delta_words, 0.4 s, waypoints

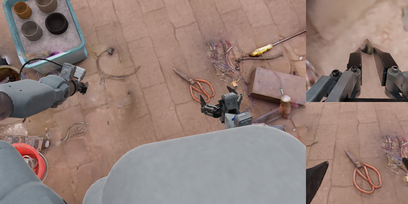R 215 957 249, -24 58 78, 95 -1 30, 101. L -298 1176 332, 12 94 32, 93 0 -36, 18. Camera 1189, 0 98 21, 100 0 0

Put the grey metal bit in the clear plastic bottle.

L left 7 up 65 tipnear 4 ccw 5 tipleft 1 close 3
